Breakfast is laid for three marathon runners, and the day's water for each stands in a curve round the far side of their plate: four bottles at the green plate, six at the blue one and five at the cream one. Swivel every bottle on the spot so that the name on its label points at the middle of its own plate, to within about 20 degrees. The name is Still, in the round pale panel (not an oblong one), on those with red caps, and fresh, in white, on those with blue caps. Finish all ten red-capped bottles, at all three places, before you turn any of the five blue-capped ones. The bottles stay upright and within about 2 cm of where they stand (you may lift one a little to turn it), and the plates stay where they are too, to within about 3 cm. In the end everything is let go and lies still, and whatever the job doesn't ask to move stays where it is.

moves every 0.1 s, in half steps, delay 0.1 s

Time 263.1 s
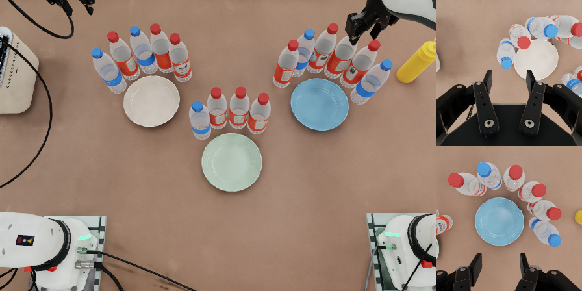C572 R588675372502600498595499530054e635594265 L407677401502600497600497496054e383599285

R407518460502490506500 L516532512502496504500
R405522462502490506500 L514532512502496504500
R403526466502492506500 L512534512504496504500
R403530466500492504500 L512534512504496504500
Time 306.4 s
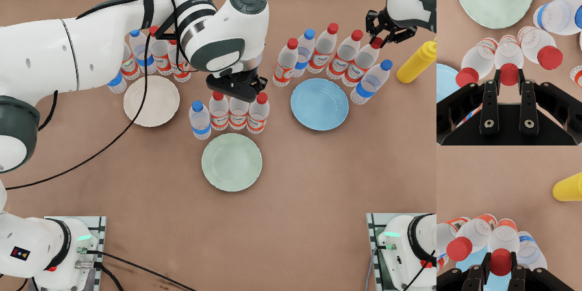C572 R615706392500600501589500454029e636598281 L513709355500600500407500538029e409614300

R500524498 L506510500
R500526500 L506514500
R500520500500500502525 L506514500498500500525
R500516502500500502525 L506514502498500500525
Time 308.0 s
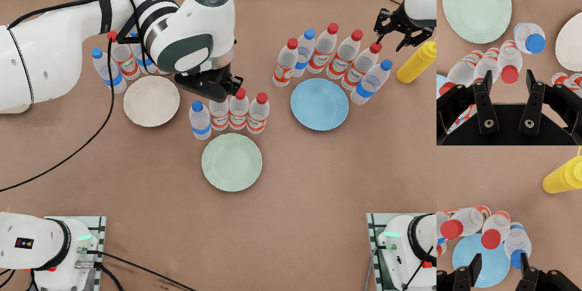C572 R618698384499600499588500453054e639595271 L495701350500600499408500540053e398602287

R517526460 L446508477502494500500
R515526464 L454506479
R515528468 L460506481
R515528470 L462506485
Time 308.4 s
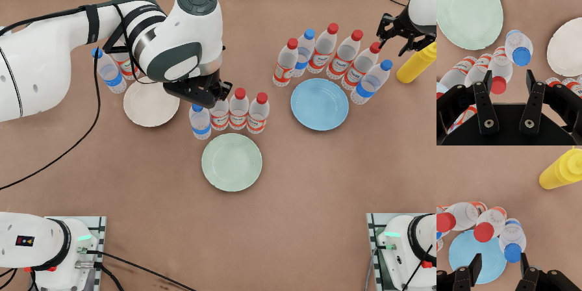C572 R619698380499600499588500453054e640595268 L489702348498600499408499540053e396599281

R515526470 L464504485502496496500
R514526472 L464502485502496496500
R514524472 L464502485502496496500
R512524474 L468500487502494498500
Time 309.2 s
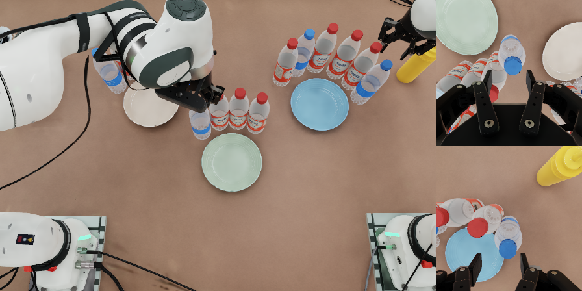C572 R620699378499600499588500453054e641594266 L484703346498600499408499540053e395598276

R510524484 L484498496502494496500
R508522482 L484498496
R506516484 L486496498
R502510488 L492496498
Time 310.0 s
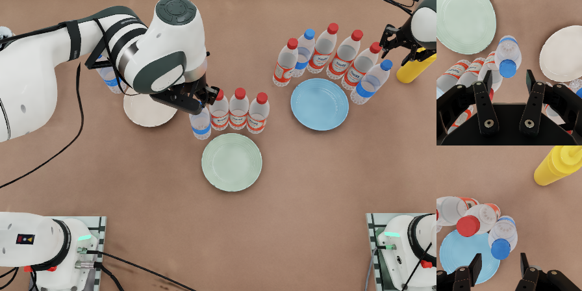C572 R622702375500600500589500454054e642594264 L481702345500600501407499537053e395596271

R498500504 L506504500
L506504500
L506504500
L506504500
L506504500
L506504500
L506504500
L506504500
L506502502
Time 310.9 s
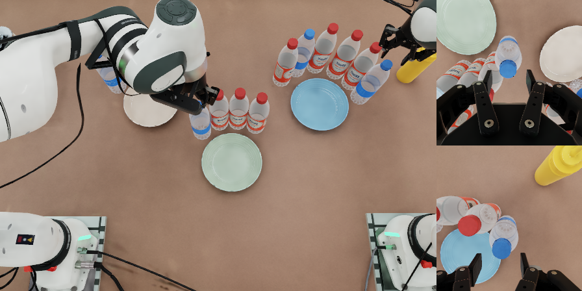C572 R622702375500600500589500454054e642594264 L482702345500600501407499537053e395596271

L506500502
L504498502
L504496502
L502496502
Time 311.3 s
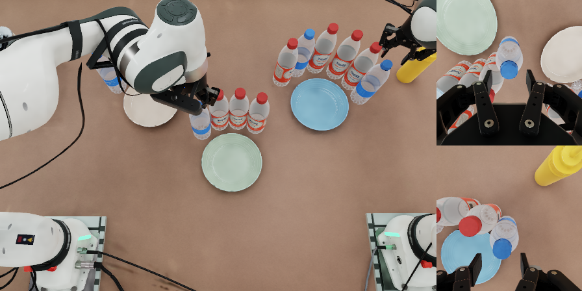C572 R622701375500600500588500453054e642594264 L482703345500600500407500537053e395597272

L502496502
hold
hold
hold
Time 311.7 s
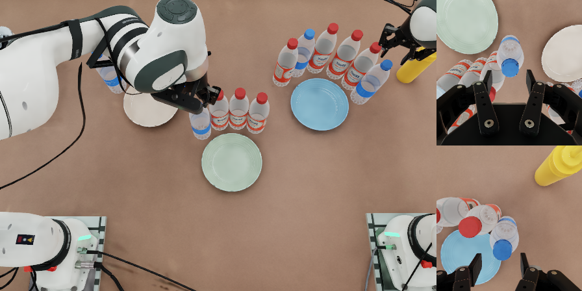C572 R622702376500600500588500453054e642594265 L483703346501600500407500538053e395597272

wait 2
R502524492 L492526496
R502550488 L488550492
R502560488 L488560492
R502562492 L490562496
R502544496504500500460 L492544502504500502460
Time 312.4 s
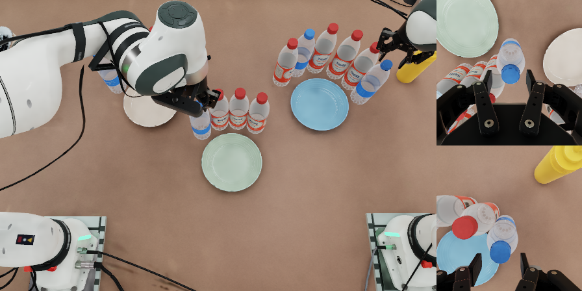C572 R622707375500600498588499453054e641594266 L482707344501600498407501538053e395597274

R500526498504500500460 L494526504506500502460
R500510498504500502460 L494512506506498502460
R500504498504500502460 L494504506508498502461
R500504498504500502471 L494504506508498502470
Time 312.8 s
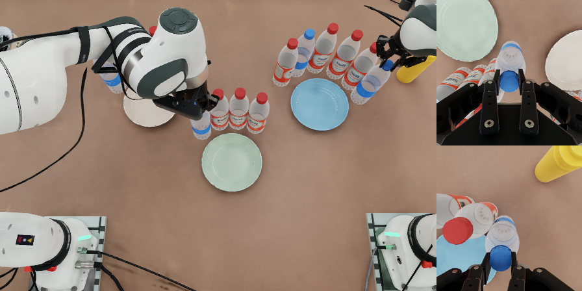C572 R622711375501600498588498453029e640595268 L482711344501600497408502539030e395598277

R500504498504500502471 L494504506508498502470
R500502498504500502471 L494504506506498502470
R500502496 L492504504
R502502496 L492504504
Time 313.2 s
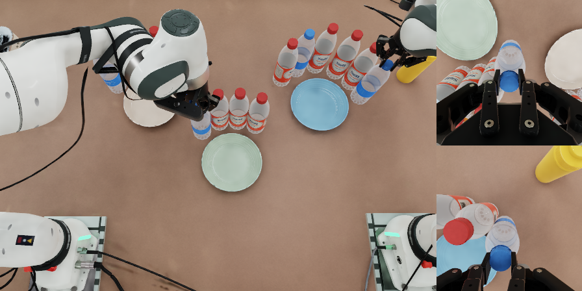C572 R622711375501600498588498453029e640595268 L482711344500600498408501538030e395598276

R500502496 L490504502
R500502496 L490504500
R500490496 L490492500
R500478496 L492478502
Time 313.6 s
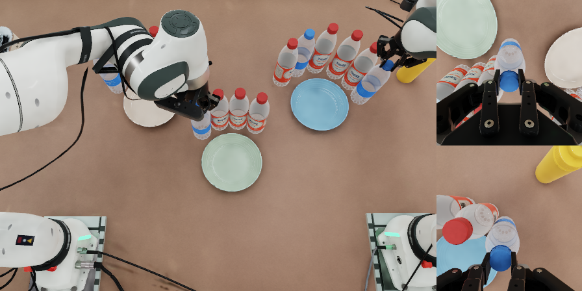C572 R622711375500600500588499453029e641594267 L483711345500600499407500538030e395598276

R500476502500482500490 L496476506502484500490
R500474508500466500490 L500474510502466500490
R500474508500444500490 L500474510502424500490
R500474508500428500490 L502474508502390500490
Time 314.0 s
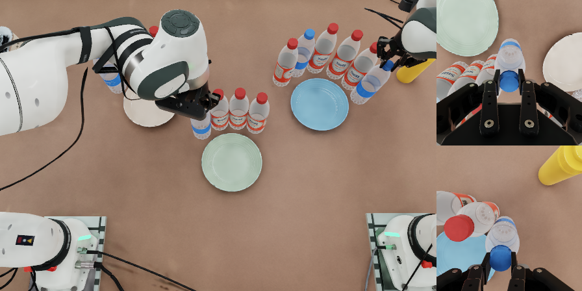C572 R622711375500600500592500461029e641594267 L482711345500600499404500527030e395598276

R500474508500420500490 L502474506502368500490
R502474508500416500490 L504474504500358500490
R502474508500416500490 L502474504500354500490
R502474508500414500490 L502474504500352500490
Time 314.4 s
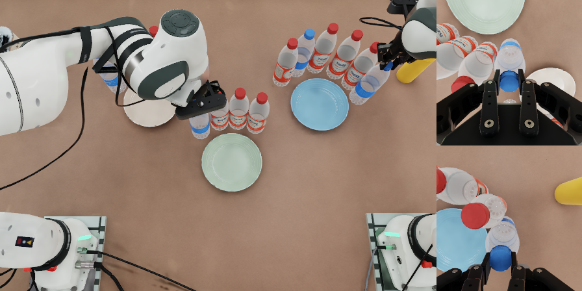C572 R622711375500600500600500499029e641594267 L483711345500600499408500461030e395598276

R502474508500414498490 L500474504500350500490
R502474508500414498490 L500474502500356500490
R500474508500440498490 L500474502500396500490
R500474508500440500490 L500474500500394500490
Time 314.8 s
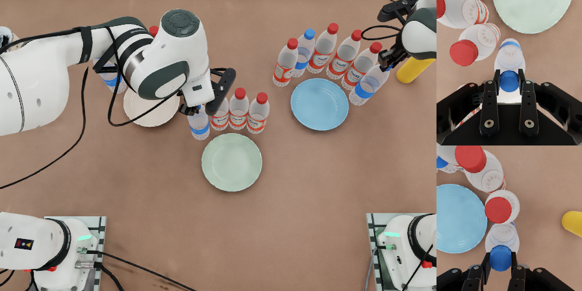C572 R622711375500600500592500539029e642594267 L483711346500600500460500408030e396598276

R502474508500432500490 L500474500500382500490
R502474508500422500490 L500474500500362500490
R502474508500418498490 L500474500500354500490
R502474508500416498490 L500474498500350500490
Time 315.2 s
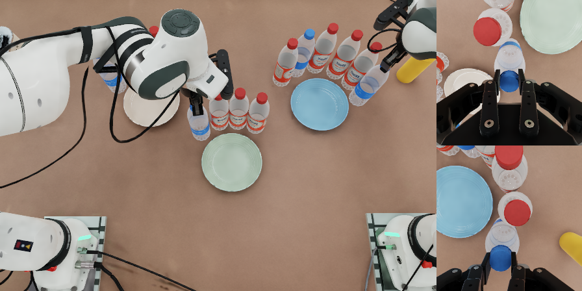C572 R622711375499600500574501568029e642594267 L483711346500600500522500402030e396598276

R500474508500414498490 L500474498500354500490
R500474508500438500490 L498474498500392502490
R500474510500446500490 L500474498500420502490
R500474512500448500490 L500474498500440500490
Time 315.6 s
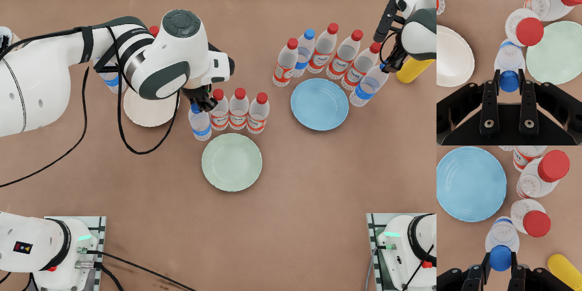C572 R622711375500600500544500590029e642594267 L483711347500600500578500438030e396598276

R500474512500460500490 L500474498498460500490
R500474512500476500490 L500474498498478500490
R500474512500488500490 L500474496498490500490
R500474512500492500490 L502474496
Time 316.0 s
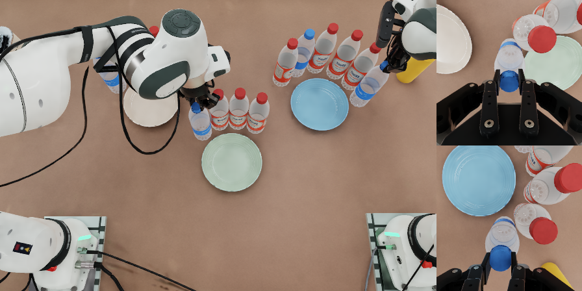C572 R622711375500600500529501596029e642594267 L483711347500600500589500455030e396598276

R500474512500494500490 L502474494
R500474512500494500490 L502474494
R500480512 L502480496
R500488508 L502488496
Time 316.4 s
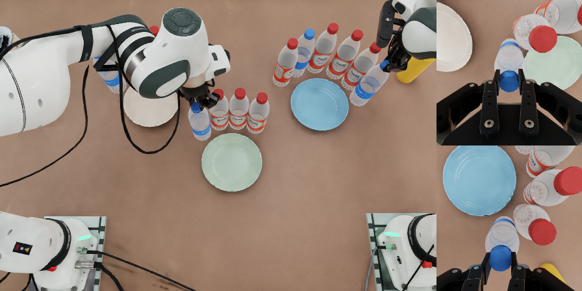C572 R622710376499600500527500596029e642594267 L483710347500600500590500456030e396598276

R500498502 L502500496
R500508498 L500510496
R500514498 L500516496
R500518498 L500520496
R500516498498500498525 L500520496498500500524
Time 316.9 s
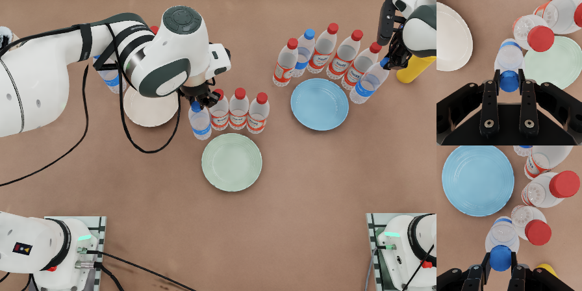C572 R622709376499600501526499597029e642594268 L483709347500600500590500457030e396598276

R500514498498500498525 L502518498500500500524
R500474500500500500525 L504480498500512498524
R502438500500500500518 L504444500500522498518
R486438506498500500507 L484444520498532500506
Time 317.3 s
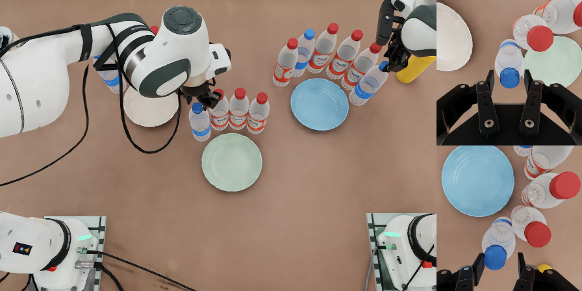C572 R621707378499600501525499597054e642594267 L483707347500600501589500454054e396597275

R470452507 L461458537498536500500
R452476513 L443482557496534500500
R440496517494502498500 L435504569494530500500
R432508521492504496500 L433512573494528500500
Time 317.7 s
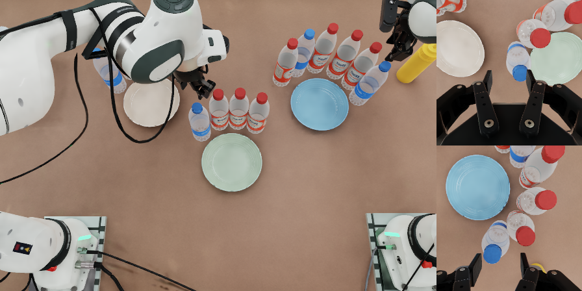C572 R617698380499600503523497597054e642594266 L479698353499600503582502442053e395597272

R448518517492506496500 L455518549494520498500
R446522523492506498500 L459518549492520498500
R446522527492508498500 L459520551492522498500
R437520531490508500500 L453520563492526498500
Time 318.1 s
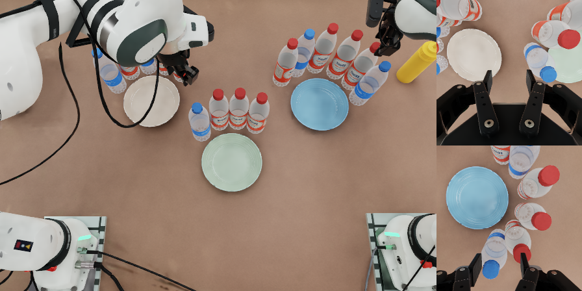C572 R610696383500600504522496597054e640595269 L470697362499600503576503435053e393597274

R448520523490508500500 L465524553492520498500
R442520523490508502500 L463528557492522498500
R436522525490508502500 L463532563492524498500
R428522527490508502500 L457534573492526500500
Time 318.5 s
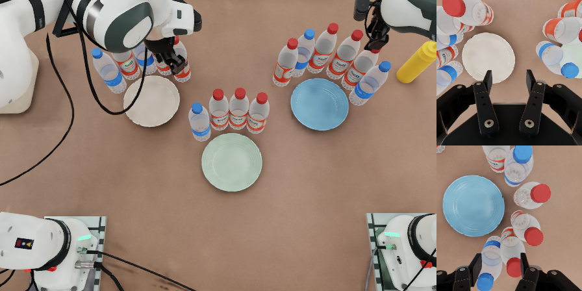C572 R603695388501600504522496597054e636596274 L463695370500600503570503429053e392597275

R440524519490508502500 L467536561492520500500
R438528521490508502500 L463538565492522500500
R436530523490508504500 L461540571492524500500
R430530527490508504500 L451540581494528502500
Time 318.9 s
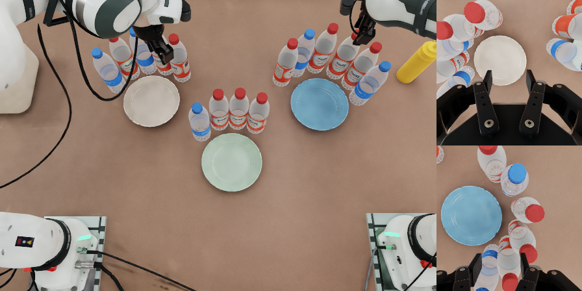C572 R595695391501600504522496597054e633597279 L456694378501600502564502423053e391598279

R442528521490508504500 L461540567494522502500
R438532523490508502500 L459542571494522502500
R436534523490508502500 L457546573494524502500
R428534527490508502500 L449546583494528502500
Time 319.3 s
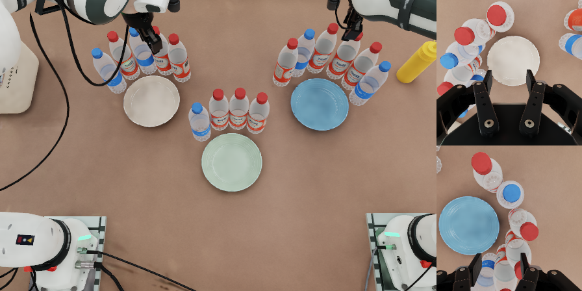C572 R588695396501600504522495597054e629600283 L450695387501600502557501418053e390599284

R440534519490508504500 L461546567494522502500
R438536521490508504500 L459548571494522500500
R442538521490508504500 L461550569496522500500
R442538521490508504500 L459550567496524502500
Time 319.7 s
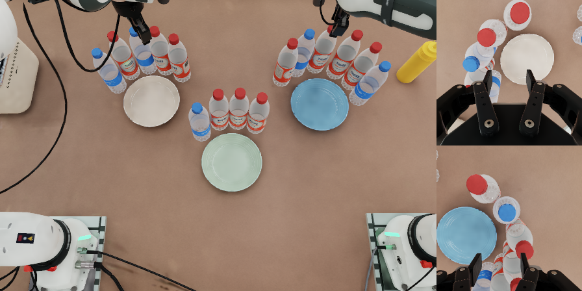C572 R580696399501600505522495597054e625602288 L443695396501600502550501413053e389602290

R444538519490508504500 L461548563496522502500
R454536513490508502500 L471546550494518502500
R460536509490508502500 L477546544494518502500
R466534505490508504500 L481546538494518502500
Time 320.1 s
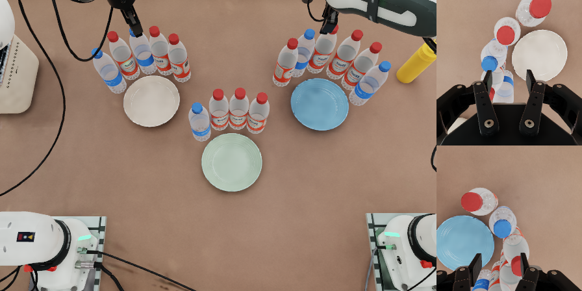C572 R575697403501600505522495597054e622605292 L437696403500600502543502410053e387604294

R468534503490508504500 L481546536496516500500
R472534502490508504500 L481546534496516500500
R472534502490508504500 L481546532496516500500
R472534500490508504500 L483546532496514502500
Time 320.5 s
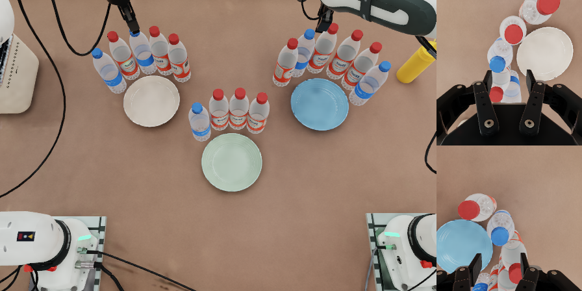C572 R572698404502600505522495597054e620606294 L435697406501600502539501408053e387605297

R472534500488508504500 L483546530496514502500
R472534500488508504500 L486546528496514502500
R476534498490508504500 L490546524494512500500
R480534496490508504500 L492546518494510500500
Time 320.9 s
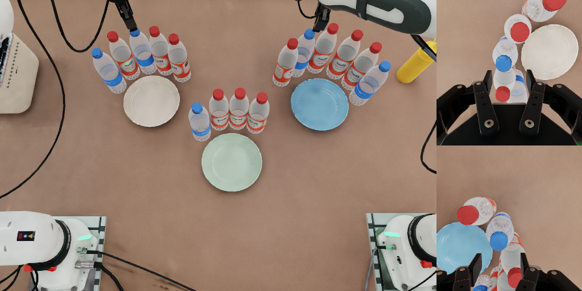C572 R570698405502600504522495597054e619608295 L434697409500600502535502406053e387606298

R484534494490508504500 L494544516494508500500
R486532492490508504500 L494544514496508500500
R486530492490508504500 L496544512496508502500
R486530492490508504500 L494544512496508502500
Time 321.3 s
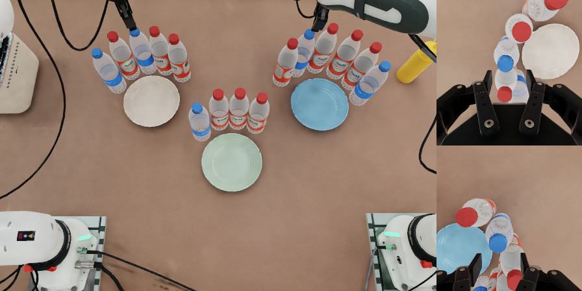C572 R569699406501600504523496597054e618608296 L433698410500600502534501406053e386607300

R488528496492506504500 L498540512496506500500
R492520500494504502500 L500530510
R498510502 L504514508
L504500506
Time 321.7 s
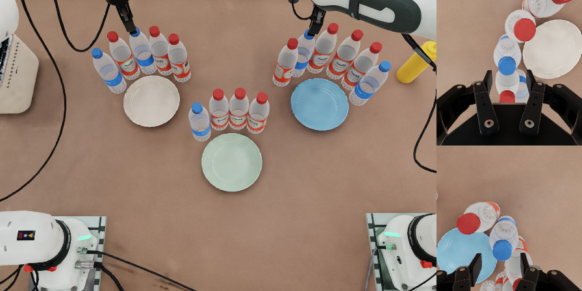C572 R568703405500600500525500597054e617610298 L432703411500600499532499405053e386609302

R502494500 L504492502
R502492498 L502490498
R502494496 L500494496
R502498494 L496496494
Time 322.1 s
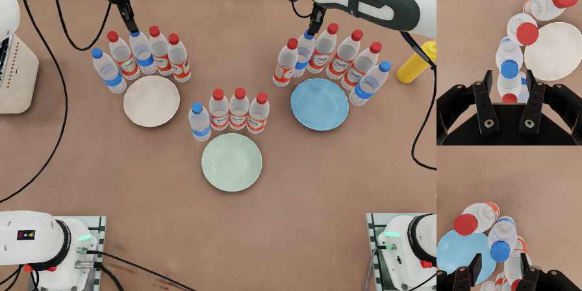C572 R568702405500600500526500597054e617610299 L433703412501600499531499405053e386609304

R502498494 L494498494
R502500494 L494498494
R502500494 L494498494
R502498494 L496498494
R504500494 L496498494
R504500494 L496498494
R504500496 L496500494
R502500496 L496502494
L496502496
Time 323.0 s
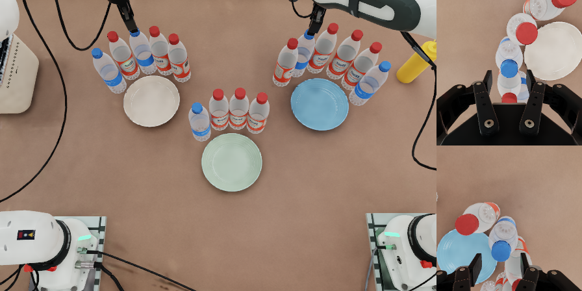C572 R568702405500600499526501597054e617610299 L433703411500600500531500405053e386609303

hold
hold
hold
hold
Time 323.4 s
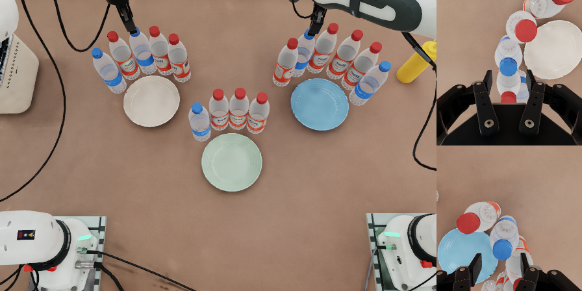C572 R568702404500600499526501597054e618610298 L432703411500600500531500405053e386609303

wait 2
R498526504 L506524502
R496550506 L508550504
R496560508 L506558504
R496560510 L506560506
R496544514502500500460 L508544508498498500460
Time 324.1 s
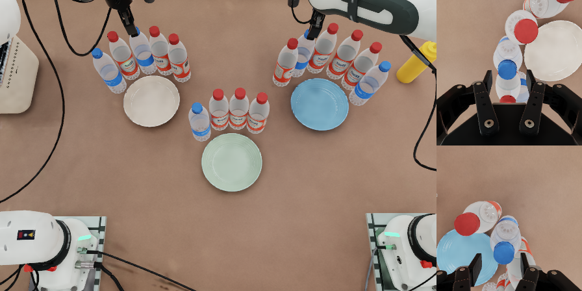C572 R568707403500600499526501597054e617610298 L432707410500600500531500405053e386609303

R494528516502500500460 L508530512500498500460
R494514516502500500460 L510518512500498500460
R494508516502500500460 L510514512500500502461
R494508516502500500470 L510514510498500502470
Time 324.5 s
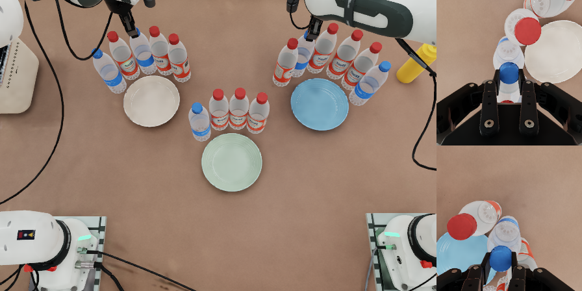C572 R568710403500600499526501597030e617611299 L432710410501600500531500405030e386609303

R494508516502500500470 L510514510498500502470
R496496518502500500470 L506502514498500500470
R496484520 L504490516
R498480518502516500490 L500486514498482500490
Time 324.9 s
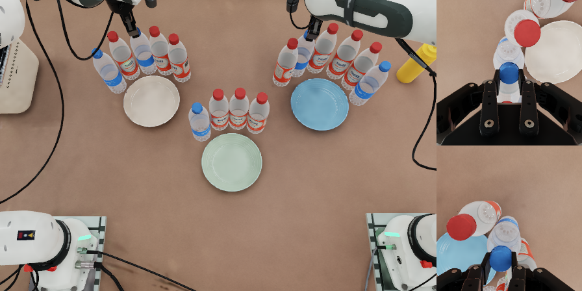C572 R568710404500600499526501597030e617611299 L433710410500600500531500405030e386609304

R500478514502534500490 L500484510498466500490
R502478512502574500490 L500484508500436500490
R502478510502604500490 L502484508500412498490
R502478510502626500490 L502484506500396498490
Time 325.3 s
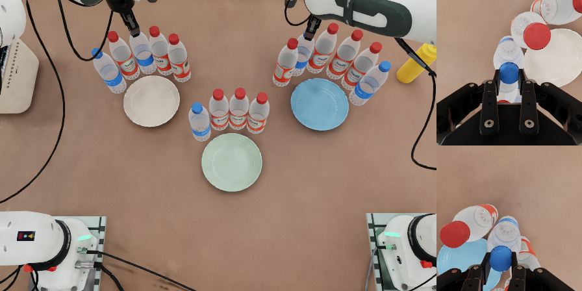C572 R568710404500600499546500589030e617611300 L432710411499600500551501414030e386610304

R498478508502636500490 L504484504500388496490
R494478506502638500490 L504484502500386496490
R494478506500640502490 L504484500498384494490
R494478506500640502490 L504484498498384494490
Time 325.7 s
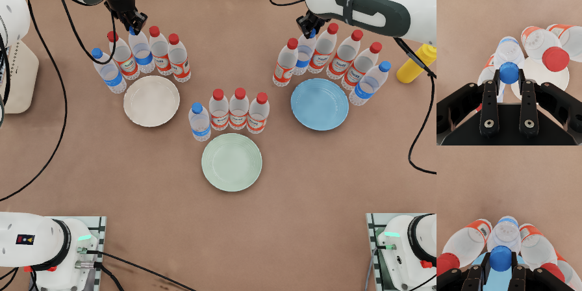C572 R569710405501600500592499539030e616611299 L432710412498600501589502455030e388610304

R496478506500640502490 L504484496498384494490
R496478506500640500490 L506484496498384494490
R496478504500642500490 L506484494498384494490
R496478504500642500490 L506484494498384494490
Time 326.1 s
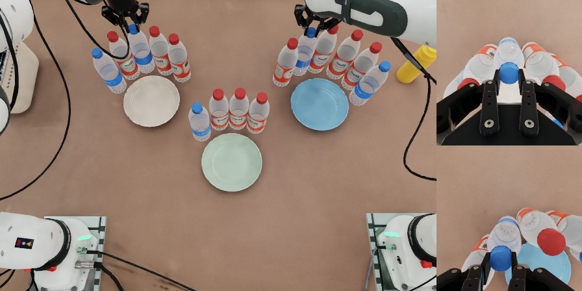C572 R569710405500600500594500467030e614611298 L432710413498600501599502515030e390610304

R496478504500642500490 L504484492498384494490
R496478502500640500490 L504484492498384496490
R496478502500640500490 L504484492498382496490
R498478502500640500490 L504484490498382494490
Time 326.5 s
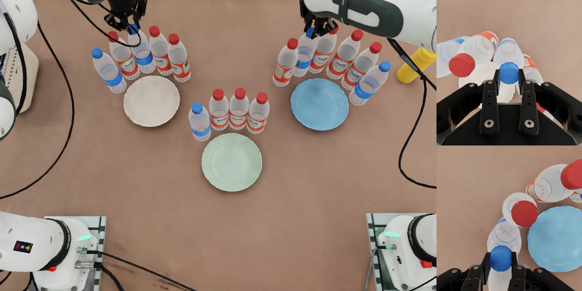C572 R568710405501600499540499408030e612612297 L432710413498600501567501574030e393610303

R498478502500642500490 L502484490498384494490
R498478502500616500490 L502484490498402494490
R496478500500590500490 L504484490498420494490
R496478500500554500490 L506484490496450494490
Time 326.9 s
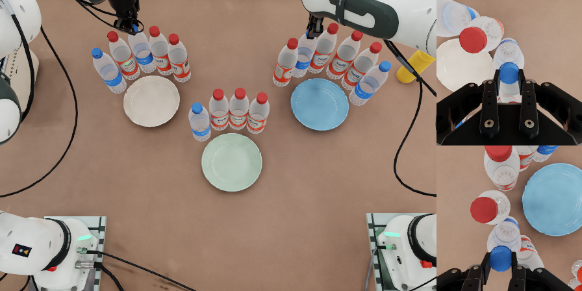C572 R568710405501600499483500401030e610612297 L432710413498600502524499597030e394610303

R496478500500530500490 L506484488496474494490
R498478500500514502490 L506484488496488494490
R498478500500508502490 L506484488496494494490
R498478500500506502490 L506484488496496494490
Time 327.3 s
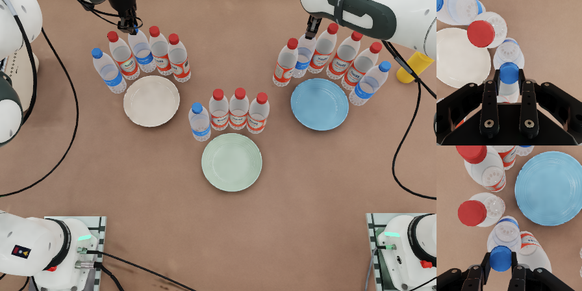C572 R568710405501600499468500405030e610612296 L432710413497600502509499600030e395610303

R498478500 L506484488496498494490
R498484500 L506490488496498494490
R498492498 L506494490
R498500496 L506500492
